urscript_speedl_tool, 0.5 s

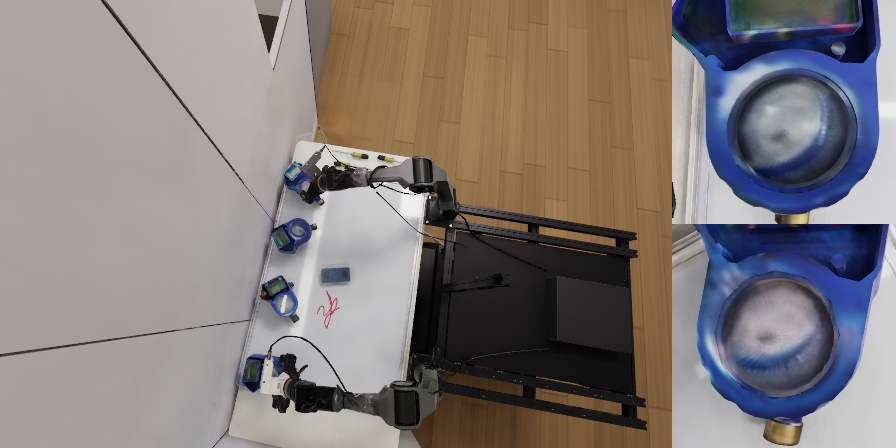R -87 1131 432, -37 89 27, 63 2 78, 100. L -189 1132 -228, -47 88 4, 12 2 99, 100. Camera 1288, 0 97 24, 100 0 0

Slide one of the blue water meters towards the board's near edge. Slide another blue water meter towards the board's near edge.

speedl(in_tool([0.008, -0.010, 0.011, -0.01, 0.00, 0.02]), a=5) # right
rq_move(0) # right
speedl(in_tool([0.011, -0.002, 0.012, 0.00, 0.00, 0.00]), a=5) # left
rq_move(0) # left
